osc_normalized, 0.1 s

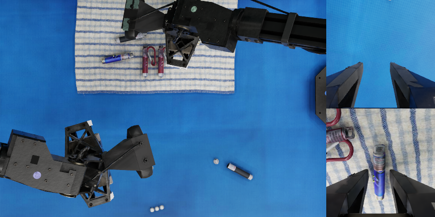R 134 -68 22, 0 -2 -100, 98 -20 1, 22. L -120 118 102, 1 1 -100, -96 -27 -1, 29. Camera -20 -14 860, 0 -1 -100, -2 -100 1

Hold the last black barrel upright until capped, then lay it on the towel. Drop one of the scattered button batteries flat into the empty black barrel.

[-0.020, -0.019, 0.061, -0.012, 0.003, -0.001, 0.19, 0.000, 0.000, 0.000, 0.000, 0.000, 0.000, 0.01]
